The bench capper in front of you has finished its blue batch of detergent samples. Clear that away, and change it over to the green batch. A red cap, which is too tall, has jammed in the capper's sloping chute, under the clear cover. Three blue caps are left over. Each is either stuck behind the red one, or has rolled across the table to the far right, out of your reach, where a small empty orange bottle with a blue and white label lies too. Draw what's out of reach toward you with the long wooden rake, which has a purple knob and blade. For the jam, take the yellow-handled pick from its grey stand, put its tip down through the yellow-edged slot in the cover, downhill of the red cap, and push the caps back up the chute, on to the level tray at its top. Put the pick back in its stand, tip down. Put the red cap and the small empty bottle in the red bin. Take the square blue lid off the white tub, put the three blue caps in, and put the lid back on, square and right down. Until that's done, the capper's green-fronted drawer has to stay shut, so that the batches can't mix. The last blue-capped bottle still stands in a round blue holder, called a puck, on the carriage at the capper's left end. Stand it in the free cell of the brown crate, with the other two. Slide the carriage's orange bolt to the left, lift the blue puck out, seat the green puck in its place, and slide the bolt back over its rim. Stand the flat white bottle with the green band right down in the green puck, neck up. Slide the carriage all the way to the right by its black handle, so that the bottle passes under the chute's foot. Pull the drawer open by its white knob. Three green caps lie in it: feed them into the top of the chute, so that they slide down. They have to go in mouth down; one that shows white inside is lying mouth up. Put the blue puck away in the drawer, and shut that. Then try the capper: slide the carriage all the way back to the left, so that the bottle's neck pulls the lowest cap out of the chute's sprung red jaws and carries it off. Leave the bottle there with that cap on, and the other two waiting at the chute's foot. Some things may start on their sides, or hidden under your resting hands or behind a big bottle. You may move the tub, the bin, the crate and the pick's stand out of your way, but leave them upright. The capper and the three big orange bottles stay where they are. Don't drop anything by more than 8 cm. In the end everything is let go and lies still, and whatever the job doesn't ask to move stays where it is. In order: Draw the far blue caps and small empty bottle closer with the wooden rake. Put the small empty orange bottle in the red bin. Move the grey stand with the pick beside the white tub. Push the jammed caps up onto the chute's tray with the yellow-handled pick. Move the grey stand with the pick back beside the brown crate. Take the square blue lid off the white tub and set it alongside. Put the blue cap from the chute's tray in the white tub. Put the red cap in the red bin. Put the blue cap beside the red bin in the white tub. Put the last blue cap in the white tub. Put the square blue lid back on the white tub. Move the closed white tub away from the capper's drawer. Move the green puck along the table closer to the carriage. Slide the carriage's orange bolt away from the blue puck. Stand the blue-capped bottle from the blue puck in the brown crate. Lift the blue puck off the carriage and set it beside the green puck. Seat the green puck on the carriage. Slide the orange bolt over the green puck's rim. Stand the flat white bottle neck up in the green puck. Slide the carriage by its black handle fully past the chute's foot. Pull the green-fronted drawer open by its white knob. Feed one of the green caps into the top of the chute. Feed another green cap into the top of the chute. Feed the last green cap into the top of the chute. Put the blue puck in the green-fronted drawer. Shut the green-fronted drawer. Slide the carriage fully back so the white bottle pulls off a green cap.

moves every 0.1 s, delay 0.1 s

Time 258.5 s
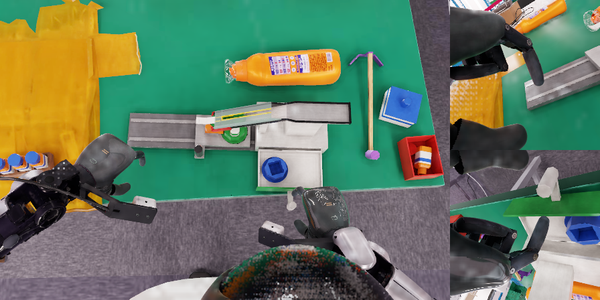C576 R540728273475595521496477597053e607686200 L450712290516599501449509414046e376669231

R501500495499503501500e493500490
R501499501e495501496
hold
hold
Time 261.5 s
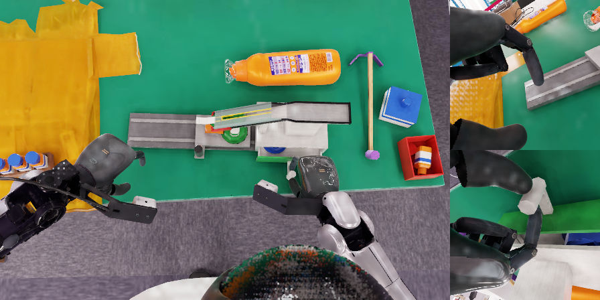C576 R539736295476594522503478597016e586694207 L450712290516599501449509414046e376669231

R500500511
R500501508e492501505
R500501506e492501503
R500500504
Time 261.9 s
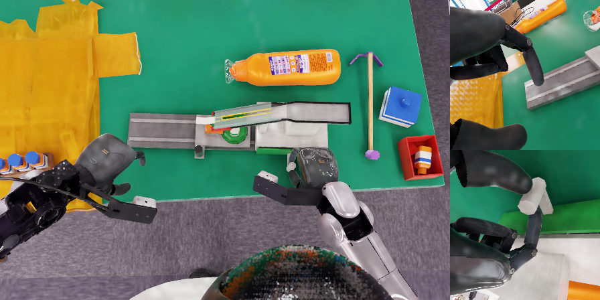C576 R540736299476594523503478597016e584695210 L450712290516599501449509414046e376669231

R500500502
R499501501
R499501501
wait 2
R500500501499500501516 L514506506503503500500
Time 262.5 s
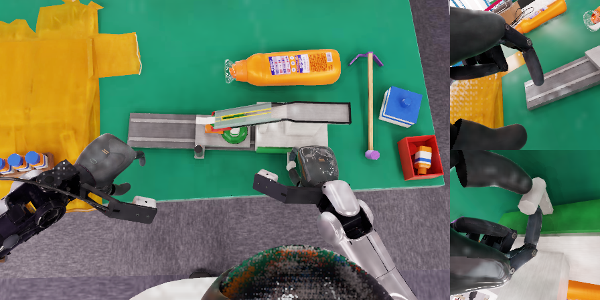C576 R540736300476594522503478597016e584695211 L450712290516599501449509414046e377670232

R500499502499500501516 L528512513506506499500
R501497502500500500512 L541514517507508498500
R503494503501500500507 L545516519509508499500
R504481503 L548516520509508499500
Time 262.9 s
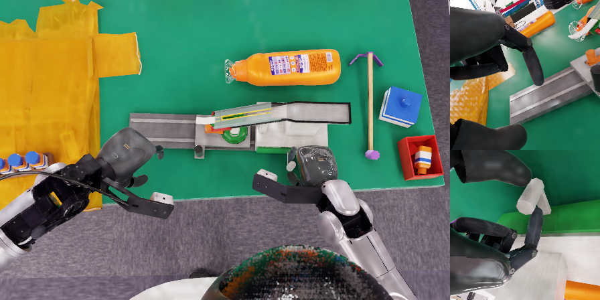C576 R539736300475594521502479598027e584695211 L461717297516598508442516420046e385675237

R504470502 L548517519509509499500
R511465496498487496510 L537512516507507499500
R517467488496473493510e540492517 L526508510504505500500
R525465491497469491513e549486526 L513503506502502500500
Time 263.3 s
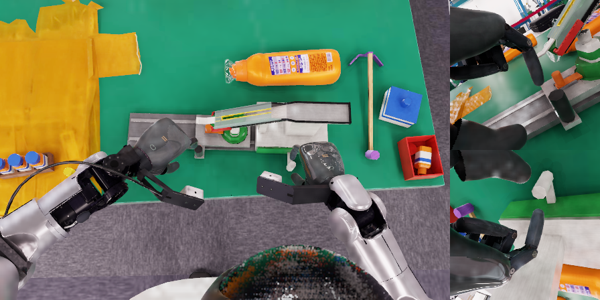C576 R540725297474596514487482598033e589694213 L477724304518597518434525429046e398680245

R524465490496470491510 L506500501
R520472495498477492509
R514480498500484494506
R507490500500492497500
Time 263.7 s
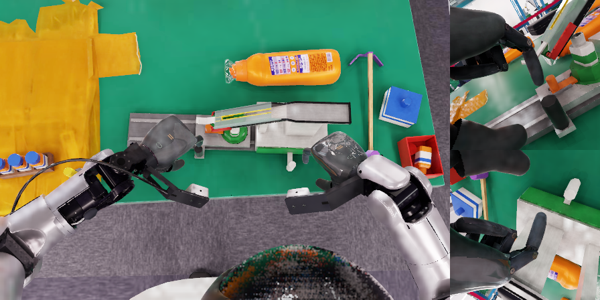C576 R548713292482598500449491586044e605688224 L479724305518597518433526430046e400680247

R504495502
R501499501
R502499501
R502499502
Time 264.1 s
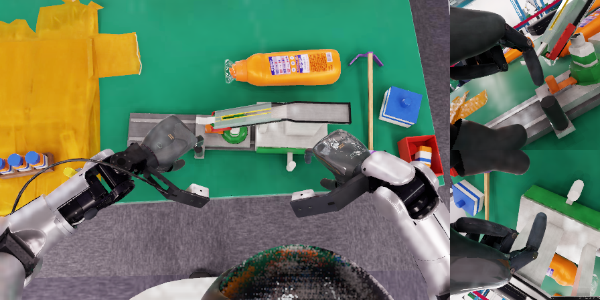C576 R549712292484599499445492583045e608686226 L479724305518597518433526430046e401681247

R502499502
R501499501
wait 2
L507508506500500500489
L514516513500500500489
L511517509500500500495
L504516503
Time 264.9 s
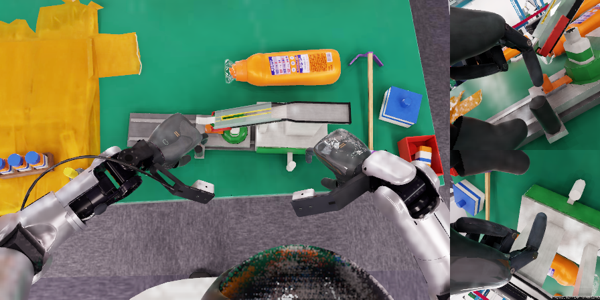C576 R549712292484599499445492583045e608686226 L482728308518597519434526430039e405681249

L500513500
L501510498
L500505499500501500474
L500502498500501500474
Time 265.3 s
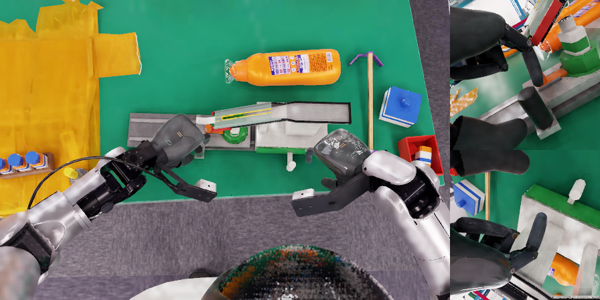C576 R549711292484599499445491583045e608686226 L483733309518597519434526430029e407682249

L500501499500500500494
hold
hold
hold
L500500500500500500506
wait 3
L492500500
L484500501
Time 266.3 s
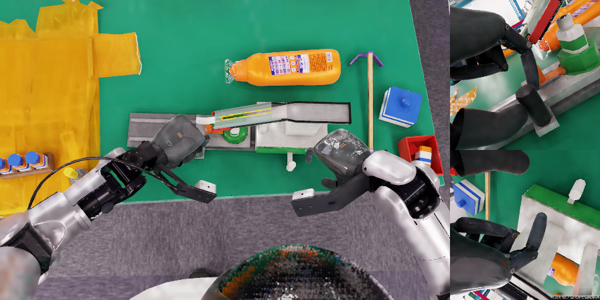C576 R549711292484599499445491583045e608686226 L482733309518597519433526430018e407682249

L476500501
L474500501
L473500502
L473500501
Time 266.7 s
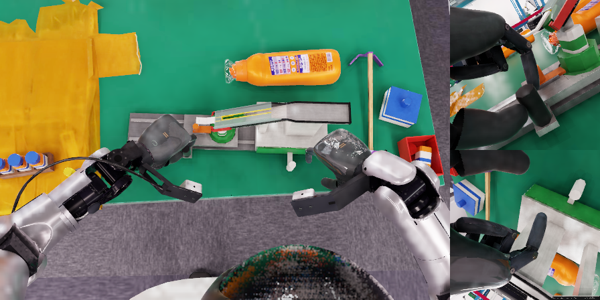C576 R549711292484599499445491583045e608686226 L474733309518597519433526430018e401681247

L472500501
L472500501
L473500501
L473500501
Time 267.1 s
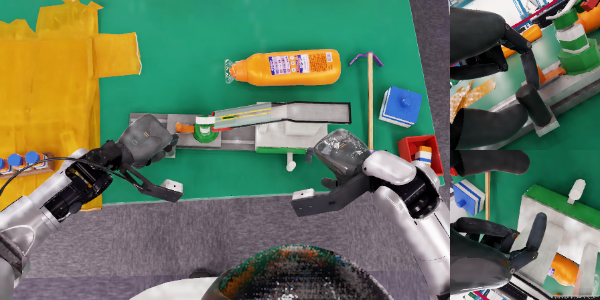C576 R549711292484599499445491583045e608686226 L463733309518597519433526430018e395678245

L473500501
L473500501
L473500501
L472500501
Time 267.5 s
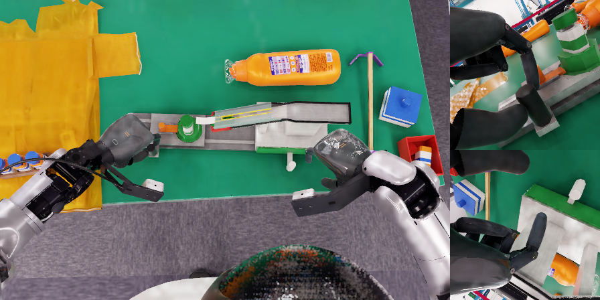C576 R549711292484599499445491583045e608686226 L452733310518597519433526430018e390676243

L475500501
L478500501
L484500500
L487500500
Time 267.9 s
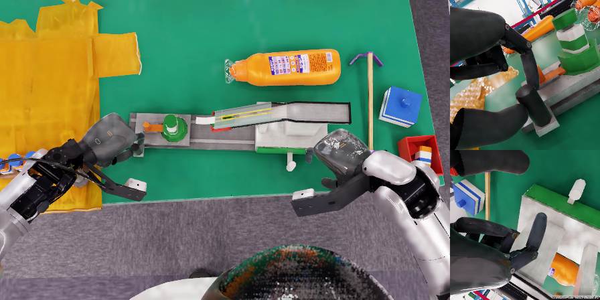C576 R549711292484599499445491583045e608686226 L444733310518596519433526430018e386674242

L491500500
L493500500
L495500500
L495500500
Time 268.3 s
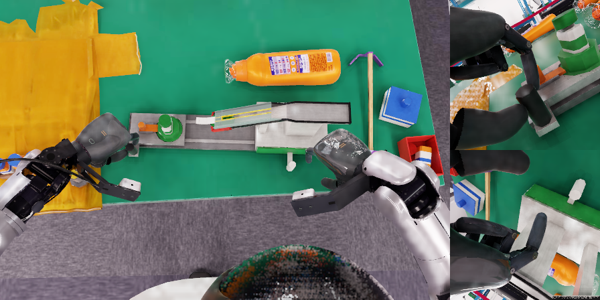C576 R549711292484599499445491583045e608686226 L441733310518596519433526430018e385673241

L496500500
L497500500
L497500500
L497500500
L498500500
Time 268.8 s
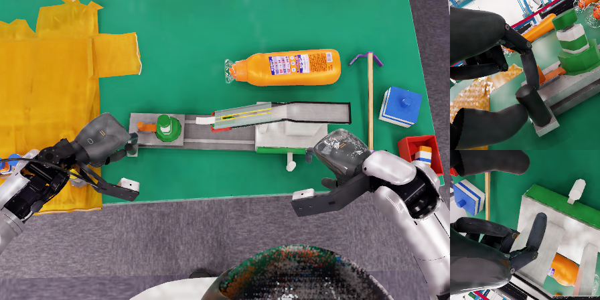C576 R549711292484599499445491583045e608686226 L440733310518597519433526430018e385673241

hold
hold
L499499499500500500516
L499498499500500500516
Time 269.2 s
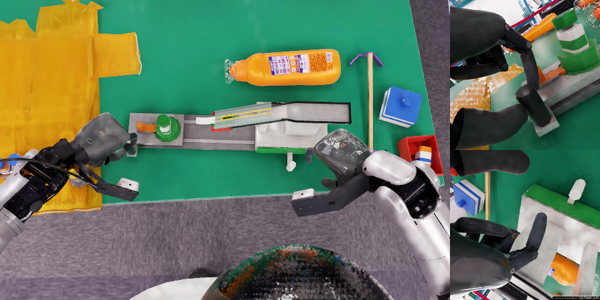C576 R549711292484599499445491583045e608686226 L440733310518597519433526430019e384673241

L498497499500500500512
L498496499500500500507
L498482500
L499470500
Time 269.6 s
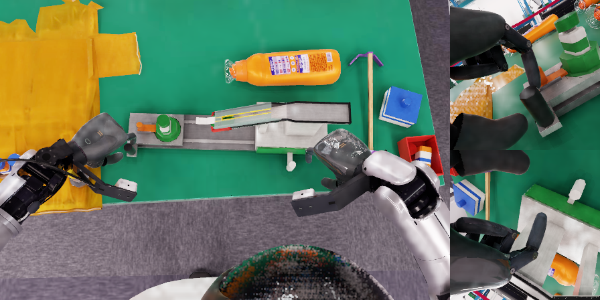C576 R549711292484599499445491583045e608686226 L439731309518597518433526430031e382672239

L488456490497489488508
L478448478493478476508
L469451469490475474511
L471452467490476474509
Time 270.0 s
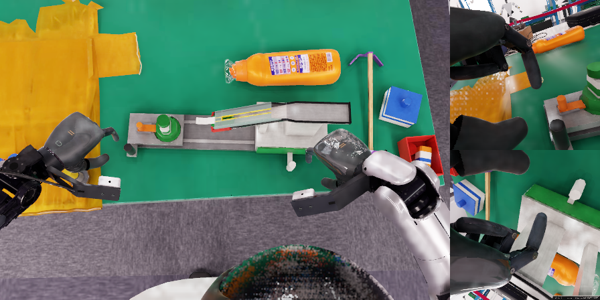C576 R549711292484599499445491583045e608686226 L434711304537591519457535417037e372664230

L478465474492482481508
L485478480494488487506
L493490489497494493500
L498500495
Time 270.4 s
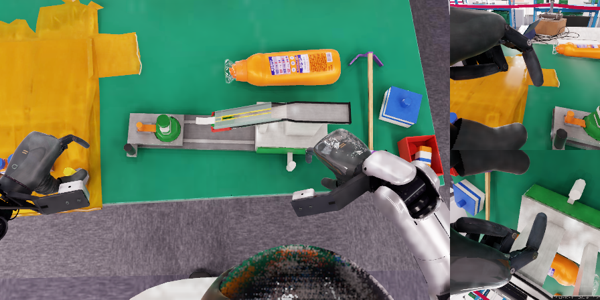C576 R549711292484599500445491583045e608686226 L426697295556580523489535407045e363652217

hold
hold
hold
hold
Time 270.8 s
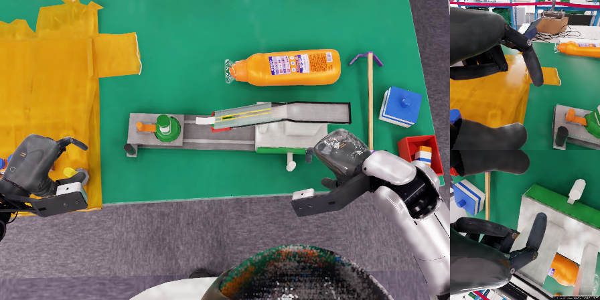C576 R549711292484599500445491583045e608686226 L426697294556580523489534407045e363651217

hold
hold
hold
hold
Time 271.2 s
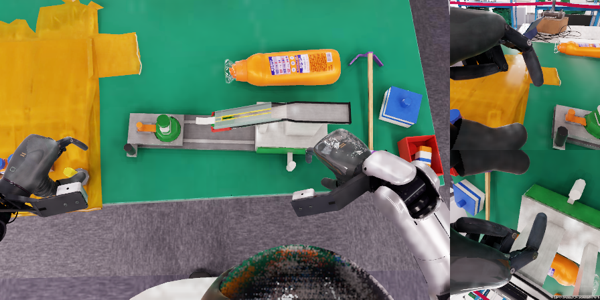C576 R549711292484599500445491583045e608686226 L426697294556580523489534407045e363651217

hold
hold
hold
hold
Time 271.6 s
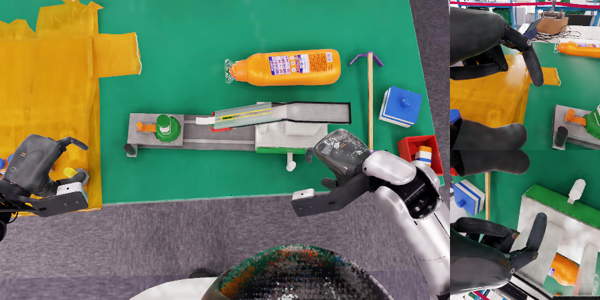C576 R549711292484599500445491583045e608686226 L426697294556580523489535407045e363651217

hold
hold
hold
hold
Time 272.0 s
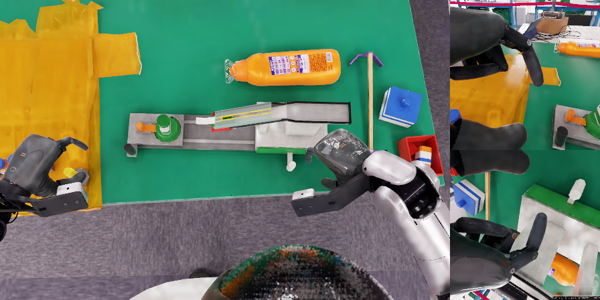C576 R549711292484599500445491583045e608686226 L426697294556580523489535407045e363651217

done
